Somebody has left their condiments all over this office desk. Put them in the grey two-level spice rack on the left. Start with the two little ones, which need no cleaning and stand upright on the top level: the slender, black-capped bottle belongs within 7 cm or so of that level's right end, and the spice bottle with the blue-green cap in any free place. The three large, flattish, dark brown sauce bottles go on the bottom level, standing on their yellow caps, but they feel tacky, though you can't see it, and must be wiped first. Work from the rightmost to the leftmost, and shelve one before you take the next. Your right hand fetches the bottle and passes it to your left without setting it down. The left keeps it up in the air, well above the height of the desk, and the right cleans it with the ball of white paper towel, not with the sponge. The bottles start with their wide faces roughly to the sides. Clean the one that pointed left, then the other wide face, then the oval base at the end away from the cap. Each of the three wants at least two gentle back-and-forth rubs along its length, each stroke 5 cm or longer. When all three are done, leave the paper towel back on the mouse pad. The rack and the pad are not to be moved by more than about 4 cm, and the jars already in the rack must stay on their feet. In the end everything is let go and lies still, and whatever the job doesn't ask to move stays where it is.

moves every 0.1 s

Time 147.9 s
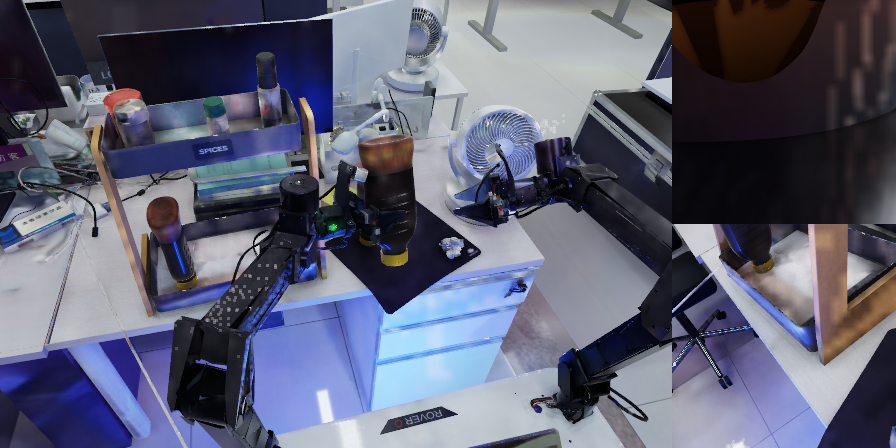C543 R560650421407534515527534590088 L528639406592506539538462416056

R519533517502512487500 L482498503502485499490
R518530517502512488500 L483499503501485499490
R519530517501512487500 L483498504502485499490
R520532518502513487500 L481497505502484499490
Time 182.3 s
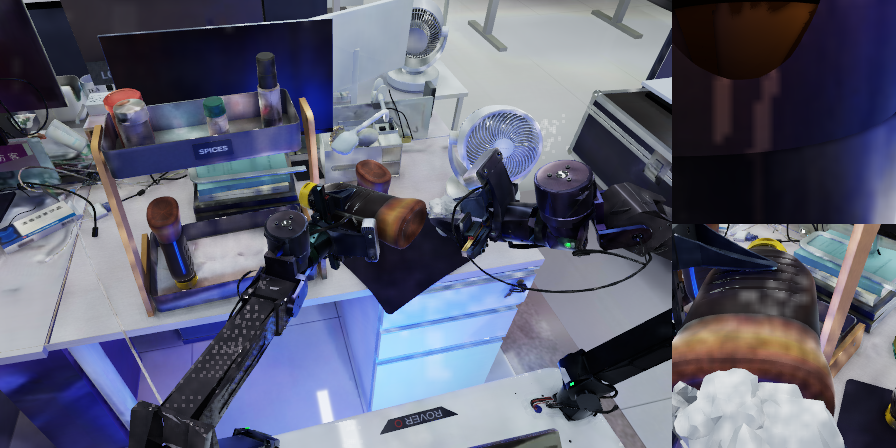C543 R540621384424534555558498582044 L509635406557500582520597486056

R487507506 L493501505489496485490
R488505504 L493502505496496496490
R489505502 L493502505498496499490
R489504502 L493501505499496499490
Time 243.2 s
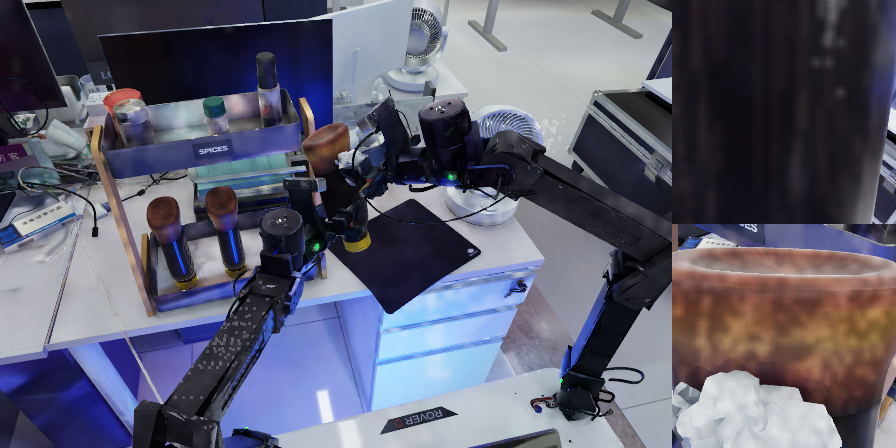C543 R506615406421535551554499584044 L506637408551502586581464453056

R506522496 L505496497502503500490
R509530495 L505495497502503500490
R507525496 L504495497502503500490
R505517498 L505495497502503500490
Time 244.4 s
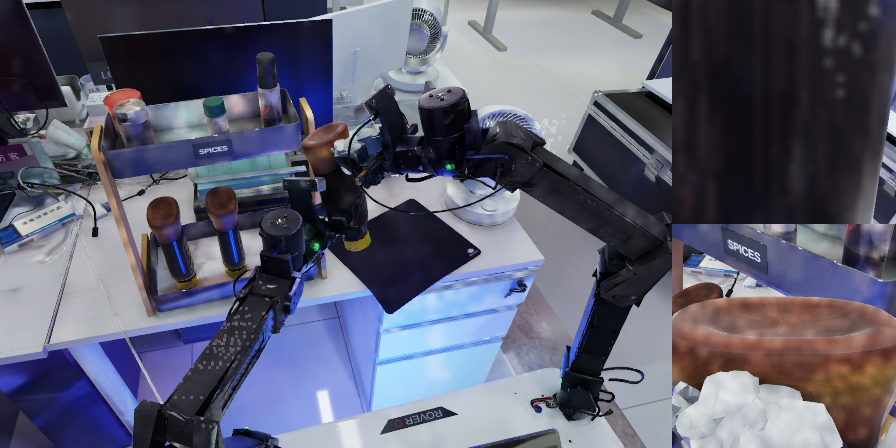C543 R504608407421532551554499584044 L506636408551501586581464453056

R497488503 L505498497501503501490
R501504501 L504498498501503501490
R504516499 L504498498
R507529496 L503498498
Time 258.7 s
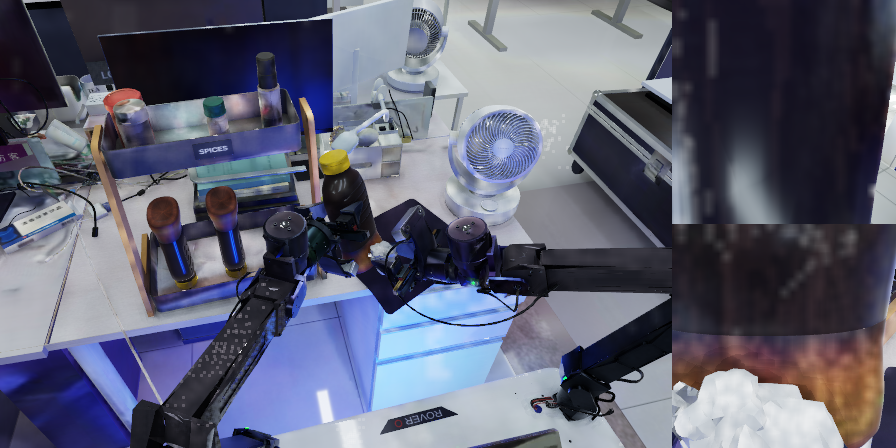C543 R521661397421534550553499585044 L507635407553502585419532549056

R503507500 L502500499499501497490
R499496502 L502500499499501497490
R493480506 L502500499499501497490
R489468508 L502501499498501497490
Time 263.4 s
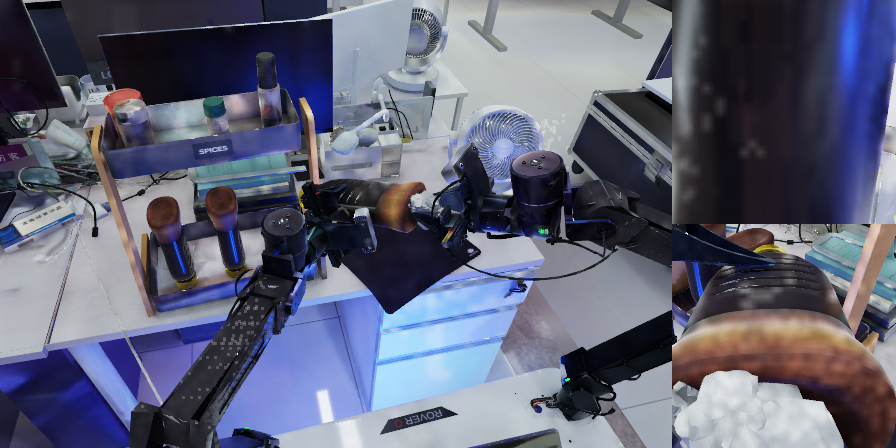C543 R534623390421534551554499584044 L507634408553500585526595483056

R493504502 L501505501497500497490
R494503500 L502504500497501497490
R495503499 L503503499497502497490
R495504499 L504503499498502497490
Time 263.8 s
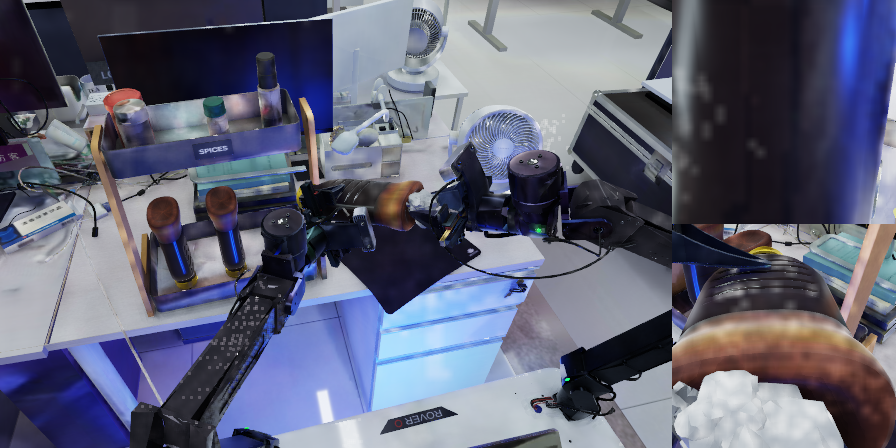C543 R534623391421534551554499584044 L506634408552500585527595483056

R495504498 L504504499497502498490
R496504498 L505503498498502498490
R496503498 L505504498498503497490
R496503498 L505503498498503497490
R497503498 L505503498498503497490
R497503498 L506502498498503497490
R497503498 L506502498498503497490
R491502488499496500490 L505503498498503497490
R484501478498494500490 L505503498498503497490
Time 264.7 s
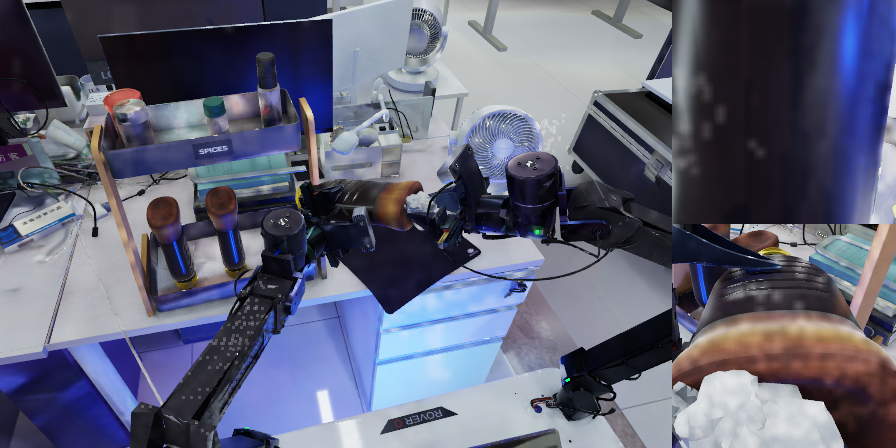C543 R532623388420534549552499585044 L506634408551500586527595483056

R485500477498496500490 L506502498498503497490
R489502482 L506502498498503498490
R497504495 L506503498498503498490
R504504506 L506503498498503498490
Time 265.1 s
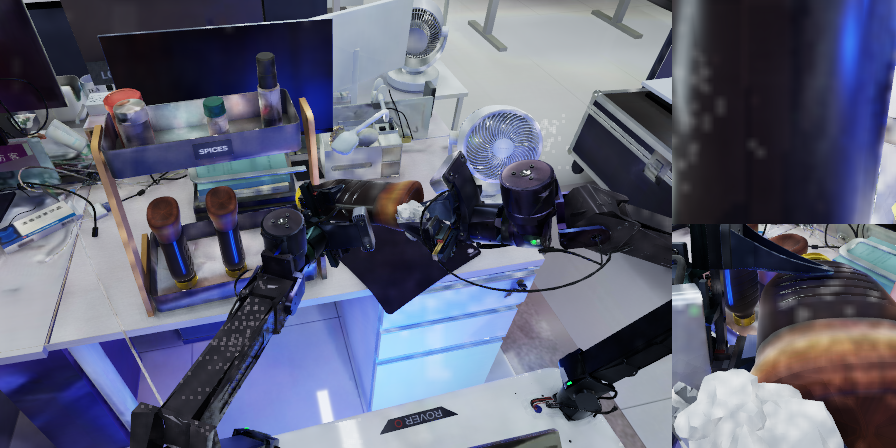C543 R529623383418534546549501587044 L506634408551501586527595483056

R512504519 L506502498498503498490
R518504530 L506503498498503498490
R521504535 L505502498498503498490
R520505533 L505502498498503498490
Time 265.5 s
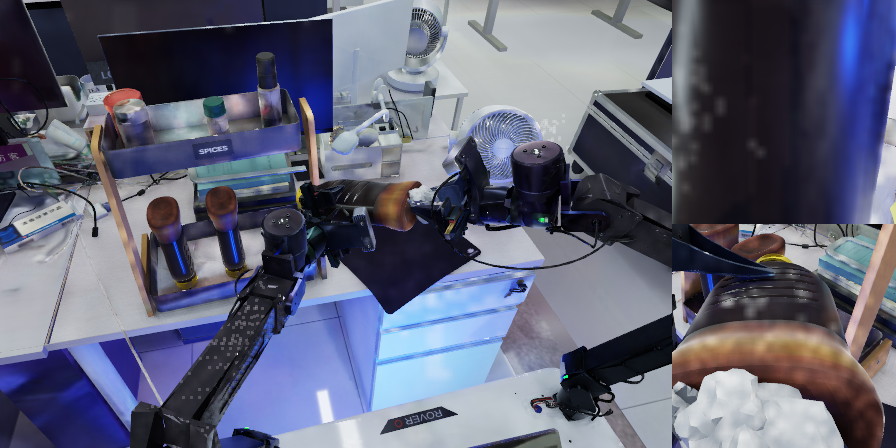C543 R535623394418534546549502587044 L506635408552501586527595483056

R515505524 L505502498498503498490
R510504517 L505502498498503498490
R502503503 L505502498499503498490
R496503494 L505501498499502498490
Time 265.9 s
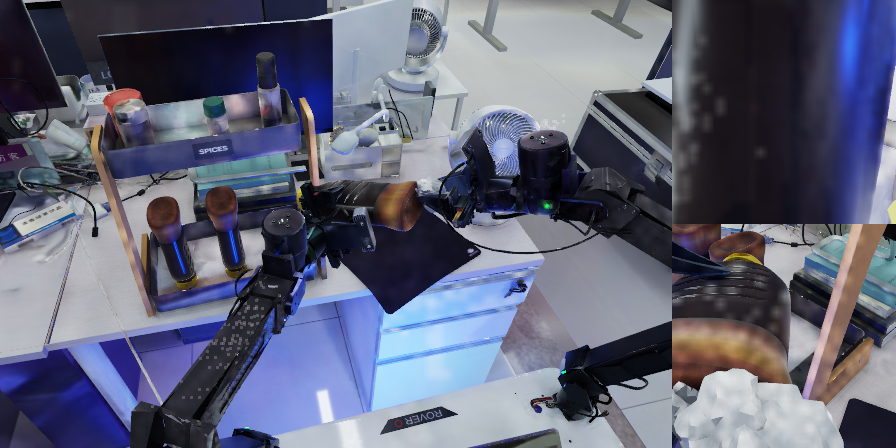C543 R538623399418534547550501587044 L506635408552501585527595482056

R488503481 L504500498499502498490
R483503471 L504501498
R481503468 L504501498
R481503469 L503501499
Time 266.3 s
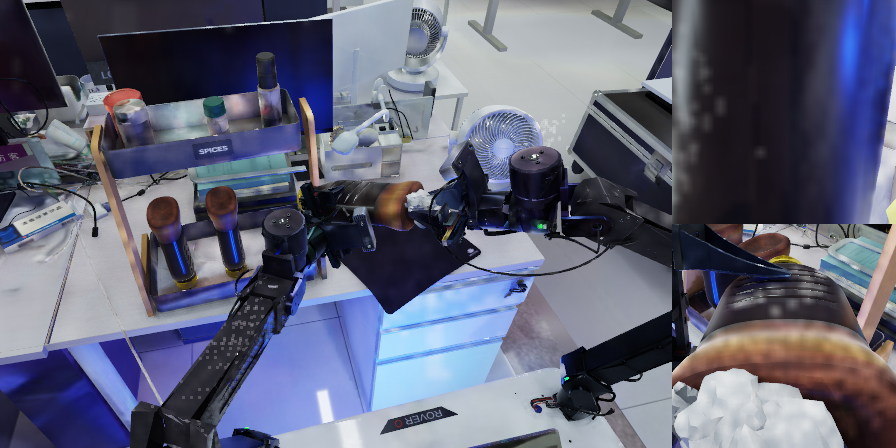C543 R532623388418533547549500587044 L506635408552501585528594482056

R486503476 L503501499
R490504483 L503501498
R498504496 L503501498
R503504506 L503501499
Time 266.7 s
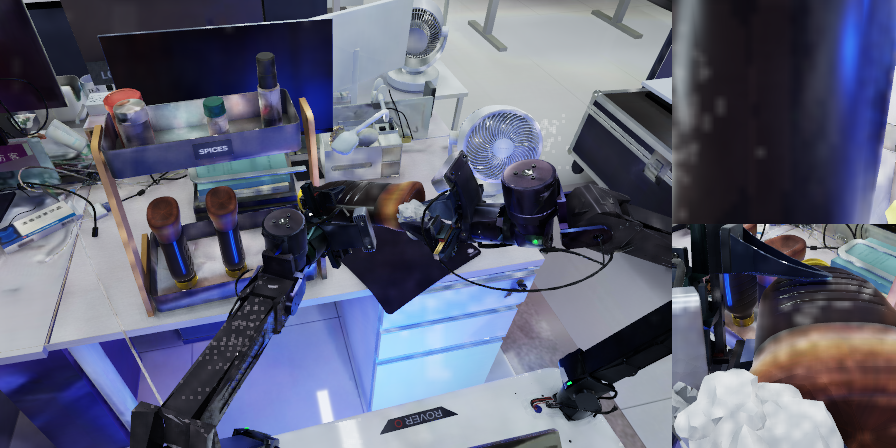C543 R529622383418533546549501587044 L506635408552501585528594482056

R511505518 L503501499
R518505529 L503501499
R521505535501502498490 L503500499
R520505533 L502500499
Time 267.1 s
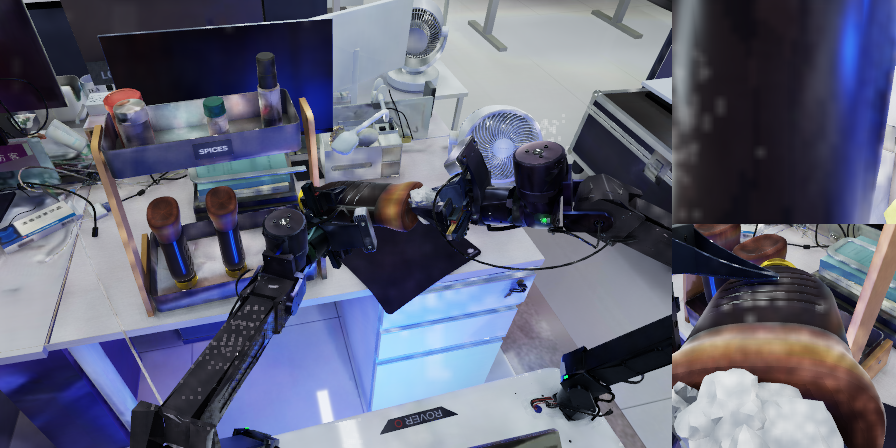C543 R535622393418533546549502587044 L507635408553501585528594481056

R515505525
R510505518
R502504504
R497504495
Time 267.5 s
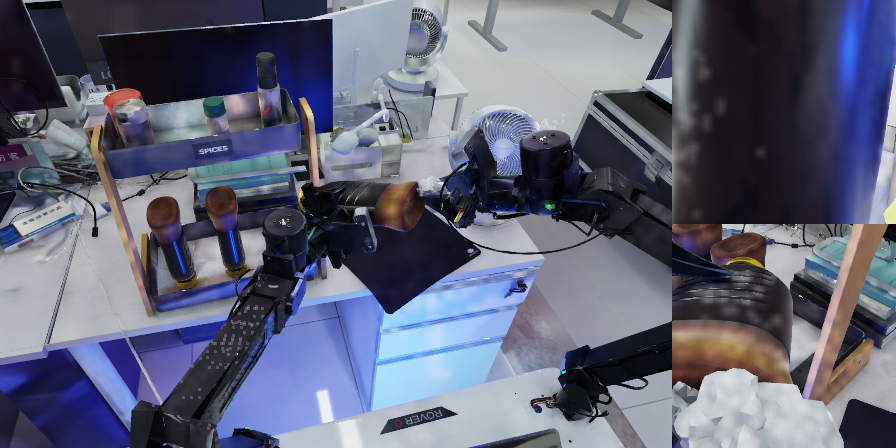C543 R538623399418534546550501587044 L507635408553501585528594481056

R489503482
R483503471
R481504468
R482504469
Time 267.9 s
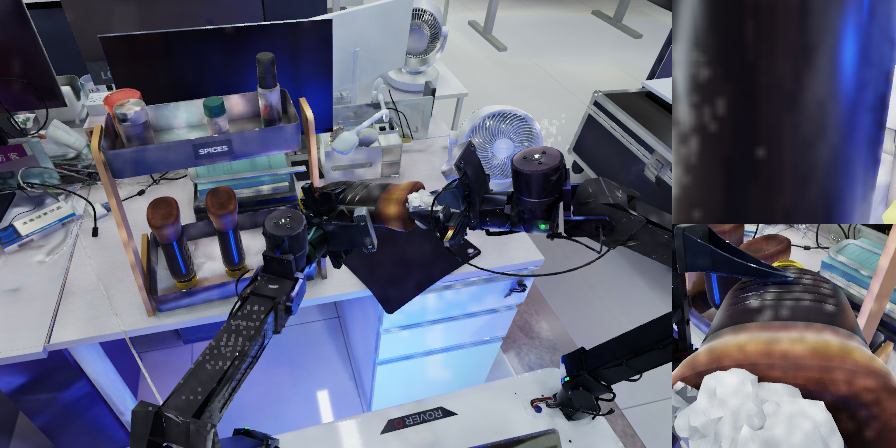C543 R532622388418533546549499587044 L507635408553501585529594481056

R486504477
R490504483
R498504496
R504505506
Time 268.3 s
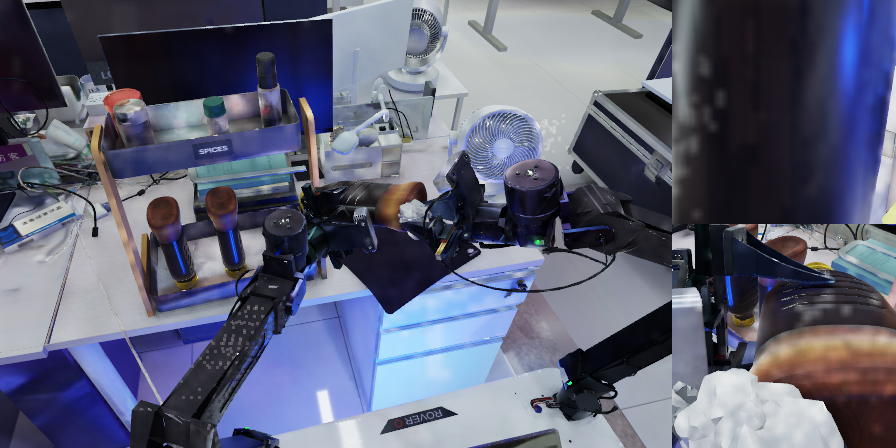C543 R529622383418533546549500587044 L507635408554501584529594481056

R512505518
R518505530
R521505535500502498490
R519506532
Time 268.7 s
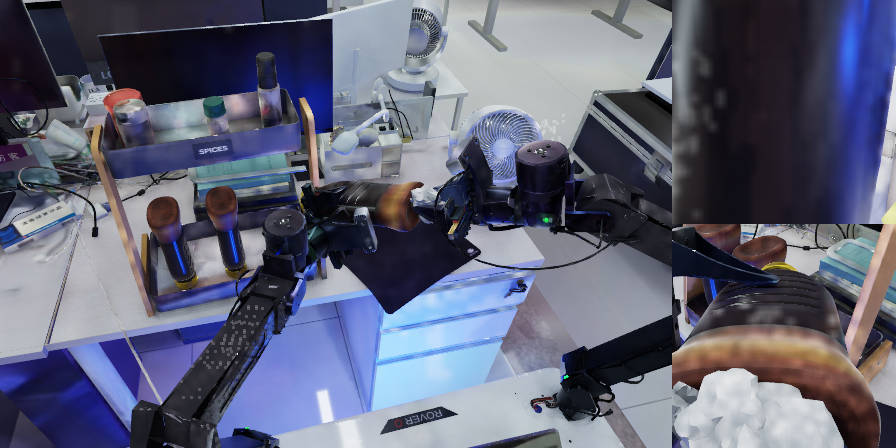C543 R536622393417533546549502587044 L507635408554501584529594481056

R512506520
R508506513
R508506513
R503505505
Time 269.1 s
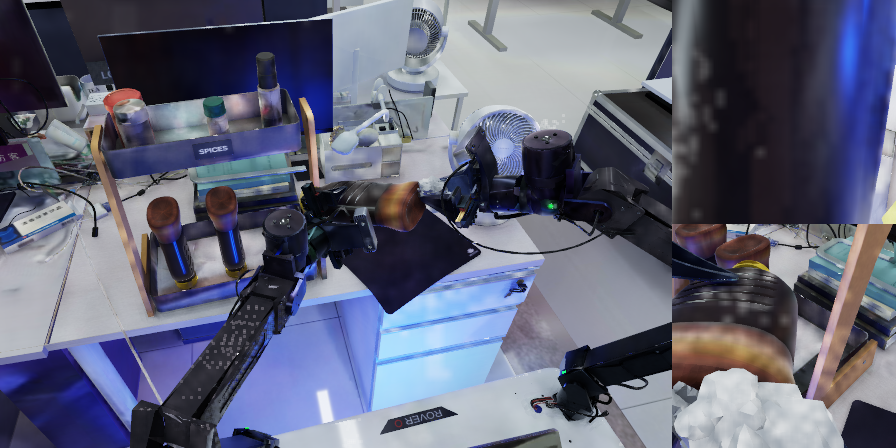C543 R539622399417533545549502587044 L507635408554501584529594481056

R497505494
R494505488
R493505487
R494505490
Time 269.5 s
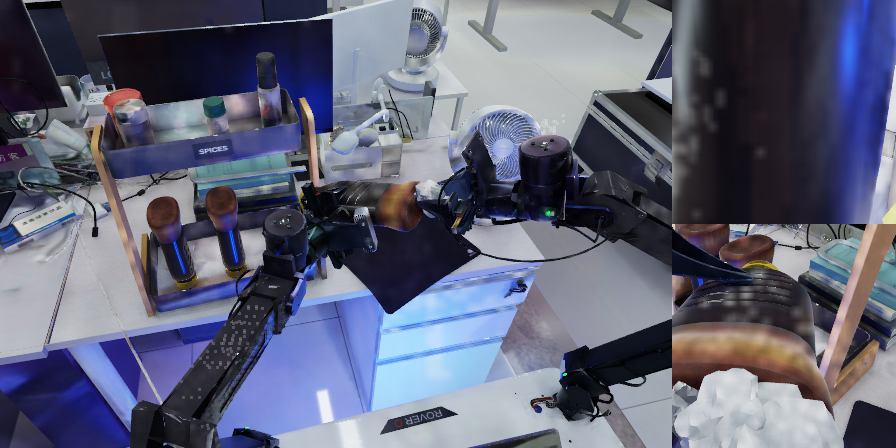C543 R537622395418533546549500587044 L507635408554501584529594481056

R495505493
R496505493
R496505492
R495504492
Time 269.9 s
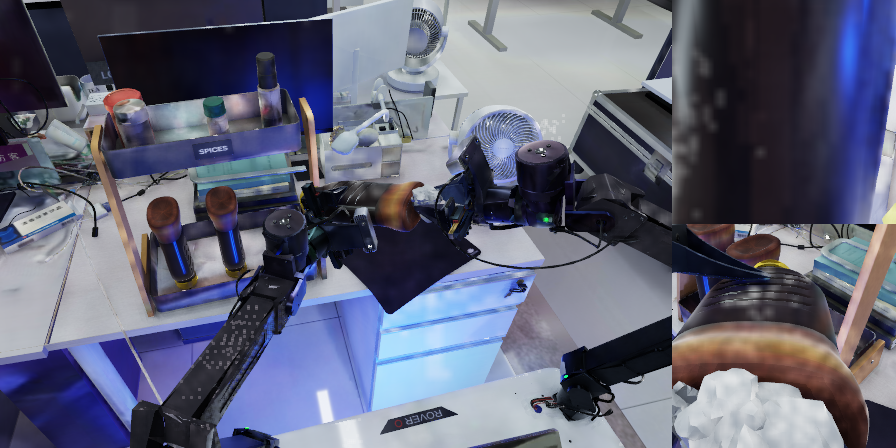C543 R535622392418533547550500587044 L507635408554501584529594481056

R496504493
R497504495
R499504497
R500504499
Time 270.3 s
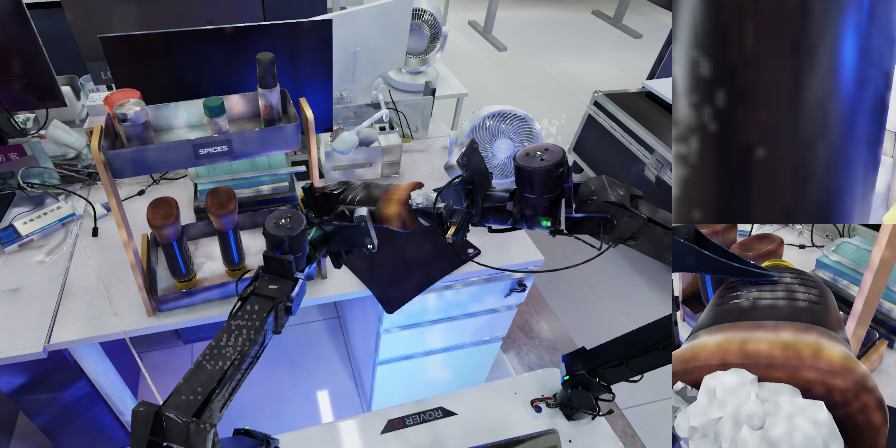C543 R534622391418533547550500587044 L507635408554501584529594481056

R500504499
R500500500500500500490
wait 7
R512497494
R524492488
R530504498498502498490 L496503501500497497490
R530517511497505496490 L489506504499493494490
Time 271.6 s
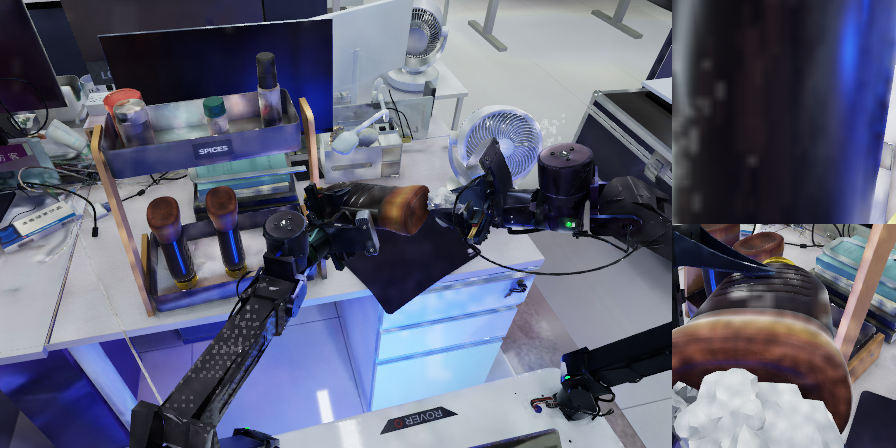C543 R542622390419534547550501586044 L508635407556499583529594481056

R524525515496505495490 L488507505498492492490
R518527517497504495490 L487509504498491490490
R514527520497503496490 L486509504498491488490
R513529522497503496490 L485509504498490487490
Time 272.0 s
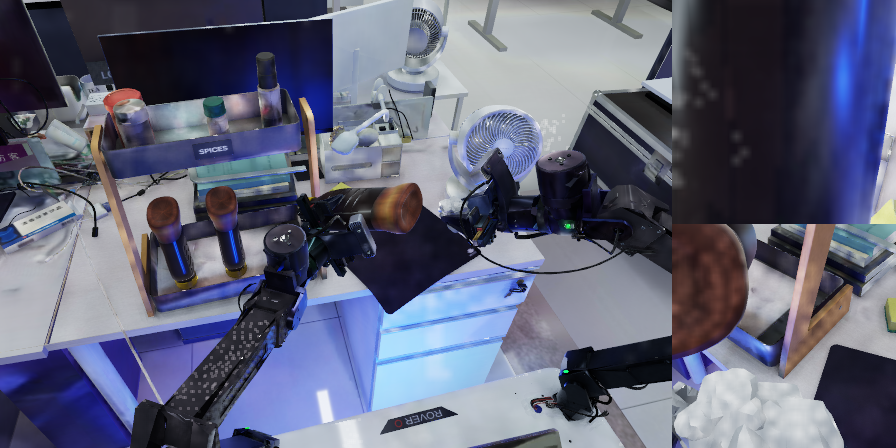C543 R549633397424542550556503583044 L506639407550496587541589481056

R508518514499502498490 L488505504499492490490
R508516514499502498490 L488505503499492489490
R510520519499503498490 L487506503499491488490
R512527523498504496490 L485509503498490487490
